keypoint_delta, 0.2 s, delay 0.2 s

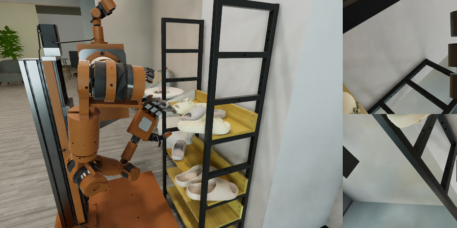R -19 373 850, 70 0 -71, 11 99 11, 80, tips -133 -42 140, -184 -134 129, -161 -164 127, -135 -189 114. L -129 268 1177, 98 16 -15, 19 -96 19, 76, tips -135 52 134, -168 138 127, -145 167 126, -117 190 115. Camera 1230, 0 34 94, 100 0 0

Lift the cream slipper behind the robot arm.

R535499497501504500499495499t500500500i500500500m500500500r500500500 L500500500500504499501495501i501499500m500500500r500500500
